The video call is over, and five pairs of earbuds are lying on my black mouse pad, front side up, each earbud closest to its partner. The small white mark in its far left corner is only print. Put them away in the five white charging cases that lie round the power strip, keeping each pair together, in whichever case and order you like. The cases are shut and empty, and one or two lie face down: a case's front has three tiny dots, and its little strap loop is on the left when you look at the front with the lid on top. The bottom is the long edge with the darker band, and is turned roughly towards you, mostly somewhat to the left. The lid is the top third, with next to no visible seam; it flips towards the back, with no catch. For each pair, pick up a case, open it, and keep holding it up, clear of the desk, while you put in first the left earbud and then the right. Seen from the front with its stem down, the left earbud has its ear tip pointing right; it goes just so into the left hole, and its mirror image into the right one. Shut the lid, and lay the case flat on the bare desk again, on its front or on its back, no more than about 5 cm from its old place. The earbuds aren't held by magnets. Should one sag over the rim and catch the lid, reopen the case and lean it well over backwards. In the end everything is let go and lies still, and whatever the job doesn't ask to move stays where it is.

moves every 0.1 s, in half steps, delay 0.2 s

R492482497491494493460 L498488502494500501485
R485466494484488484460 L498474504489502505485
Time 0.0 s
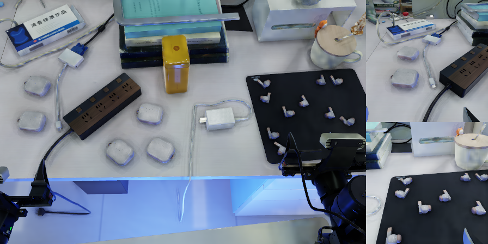C564 R572654315495527596600506504088 L424650298499526597600500501088

R469454490471474470460 L494466515483504506491
R459464487461464459466 L491472525477506507500
R456474484455456454478 L487482537473506507500
R458482481455452452492 L486488545475508507500
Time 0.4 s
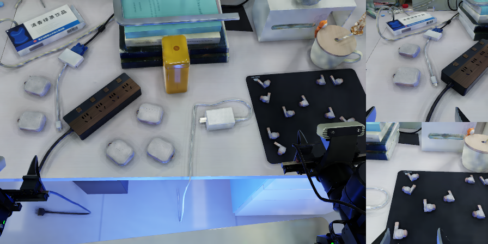C564 R567646314487544589598492518029 L423647300499539592600502500073

R458486479457450454500 L482502550475508505500
R456486479457446456500 L477508556476508501500
R456488479459444457500 L472522561478508499500
R459490477461442459500 L470532563480508498500
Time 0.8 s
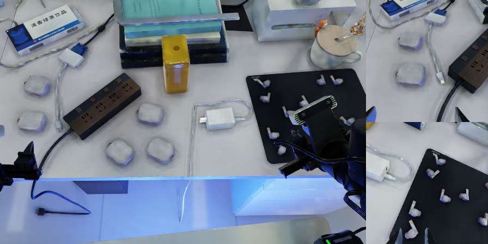C564 R559641311479572567582476552021 L419649309501557582600503497073

R461492475460440461500 L473538557484508498500
R459492477460440465500 L478540552488508497500
R457494475460438467500 L485536536494506497500
R455494474459436469500 L493526525
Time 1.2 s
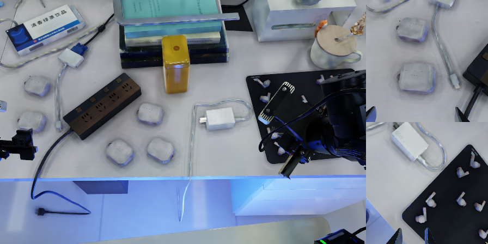C564 R550638309480590538550476583021 L414659319505569572600500493073

R455500476461438471500 L498508516
R452504478463440473500 L499498508
R462508483472456482500 L501494504
R469512488481472490500 L502496502
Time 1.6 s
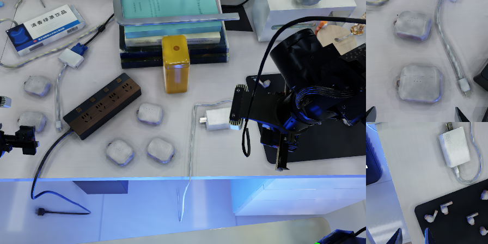C564 R540638307488599509511493599021 L412663322506570572600500492073

R485506490489486495500 L502496502
R495500491494494497500 L502496502
R503496490
R503498490
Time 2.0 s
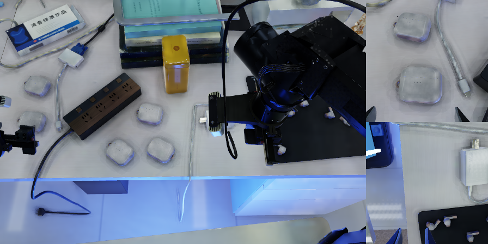C564 R536639307492600500499500600021 L413662322506569572600499492073

R503498490
R503498490
R503498494
R500498496
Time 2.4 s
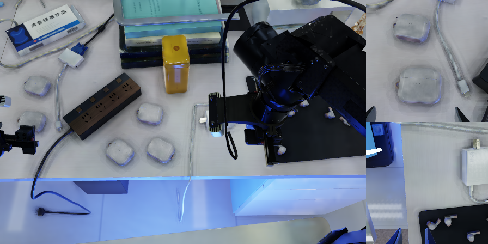C564 R536639306493600499499501600021 L413662322507569572600499492073

hold
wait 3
L501518508500504500500
L500536518500508500500
L503552525498508500500
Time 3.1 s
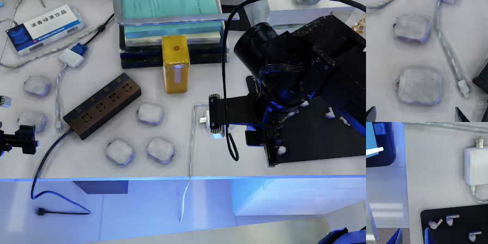C564 R536639306493600499498501600021 L413663323507569572600500491073

L504552531
L505544527
L503534523
L501518512502500502495
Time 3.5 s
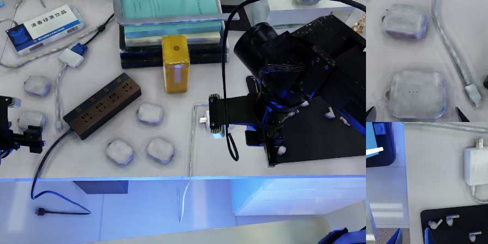C564 R536639306493600499498501600021 L413673327510570571599499487073

L498508504500498502495
hold
L498504498
L500504498
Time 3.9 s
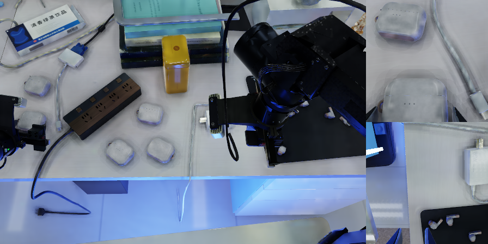C564 R536639306493600499498501600021 L413675329510569572599500486068

L500504498
L500504498500500500460
L500504498500500498460
L500502500500500498460
